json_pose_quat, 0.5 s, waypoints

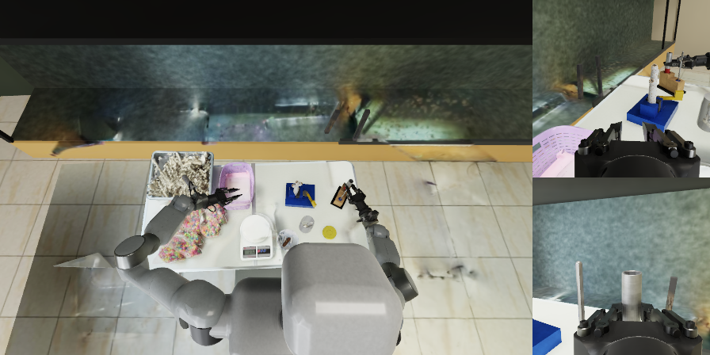R 618 -356 115, 93 35 -12, 35 -94 -1, 25. L 526 211 205, 41 -83 -37, -90 -44 1, 31. Camera 30 57 1448, 42 2 -91, 1 -100 -1
{"right": {"position": [0.618, -0.356, 0.115], "rotation": [0.121, -0.737, -0.133, -0.651], "gripper": 0.025}, "left": {"position": [0.526, 0.211, 0.205], "rotation": [0.298, 0.705, -0.436, 0.473], "gripper": 0.031}}

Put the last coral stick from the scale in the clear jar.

{"right": {"position": [0.619, -0.355, 0.094], "rotation": [0.121, -0.741, -0.132, -0.648], "gripper": 0.039}, "left": {"rotation": [0.297, 0.705, -0.436, 0.473], "gripper": 0.032}}
